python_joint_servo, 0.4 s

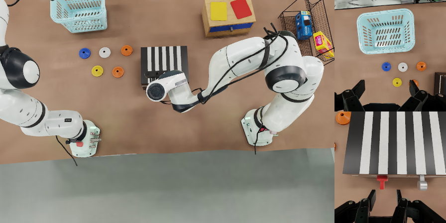R joints 37 23 43 -116 -46 128 109, 190 51 141, 32 0 -95, -1 -100 -1, 45. L joints -1 6 -6 -81 3 90 -5, 594 477 475, 4 3 -100, -2 -100 -3, 89. Camera -156 16 1217, 20 0 -98, -6 -100 -1
right.servo_j([0.649, 0.395, 0.742, -2.018, -0.802, 2.234, 1.897])
right.gripper.move(0.045)
left.servo_j([-0.016, 0.104, -0.109, -1.421, 0.051, 1.567, -0.096])
left.gripper.move(0.089)

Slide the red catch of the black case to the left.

right.servo_j([0.702, 0.445, 0.719, -1.959, -0.838, 2.186, 1.937])
